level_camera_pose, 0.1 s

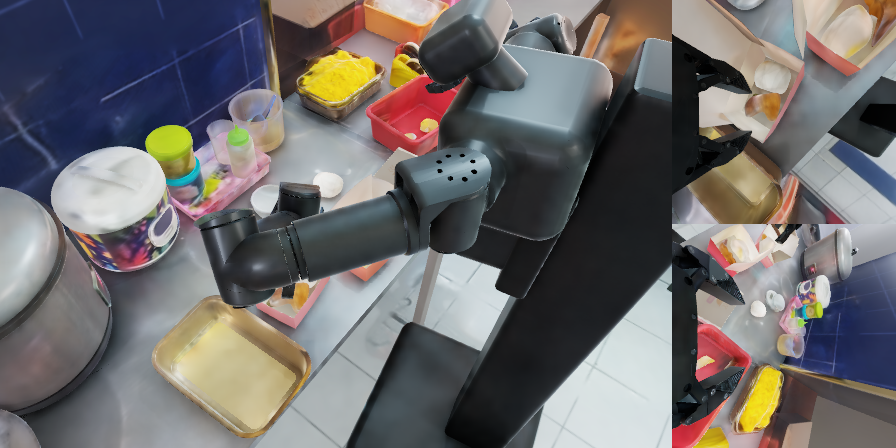R 233 830 1177, -83 56 8, 9 -2 100, 103. L -117 1030 645, -17 98 -8, 1 -8 -100, 67. Camera 1132, 0 78 63, 100 0 0
R558708544417556508509498600103 L471758411483598492501492400067

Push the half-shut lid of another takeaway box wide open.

L467748406483598492502493400067
